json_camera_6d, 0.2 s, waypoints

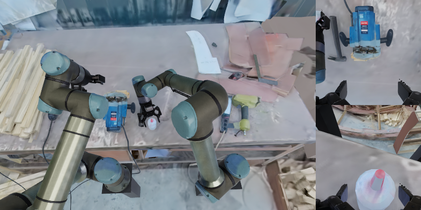R -36 125 1140, 25 88 41, -92 34 -18, 87. L -315 -109 854, 2 7 100, -100 3 2, 88. Camera 1080, -3 -53 -85
{"right": {"position": [-0.036, 0.125, 1.140], "rotation": [0.299, 0.330, -0.895, -0.922, 0.341, -0.182], "gripper": 0.087}, "left": {"position": [-0.315, -0.109, 0.854], "rotation": [0.026, 0.997, -0.067, -0.999, 0.027, 0.017], "gripper": 0.088}}

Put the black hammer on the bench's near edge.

{"right": {"position": [-0.037, 0.118, 1.135], "rotation": [0.299, 0.330, -0.895, -0.922, 0.341, -0.182], "gripper": 0.087}, "left": {"position": [-0.315, -0.109, 0.854], "rotation": [0.026, 0.997, -0.067, -0.999, 0.027, 0.017], "gripper": 0.088}}
